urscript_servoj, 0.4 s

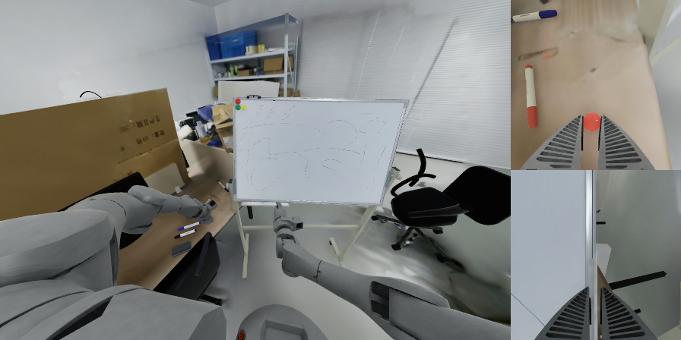R joints -26 -9 -75 -73 147 50 14, 643 70 -6, 92 18 -36, -37 2 -93, 15. L joints -10 47 119 -47 -75 13 -1, 597 515 -151, 45 17 -88, -42 -82 -37, 25. Base. Head 12 36. Camera 49 37 674, 79 20 -58, 19 -98 -8
servoj([-0.4564, -0.1556, -1.3153, -1.2673, 2.5677, 0.8724, 0.2380]) # right
rq_move(223) # right
servoj([-0.1759, 0.8169, 2.0808, -0.8263, -1.3054, 0.2311, -0.0213]) # left
rq_move(201) # left
set_base([0.000, 0.000, 0.0000])
set_head([0.2040, 0.6266])

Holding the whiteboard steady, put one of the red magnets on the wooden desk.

rq_move(241) # right
servoj([-0.1736, 0.8157, 2.0793, -0.8211, -1.3089, 0.2250, -0.0295]) # left
rq_move(173) # left
set_base([0.000, 0.000, 0.0003])
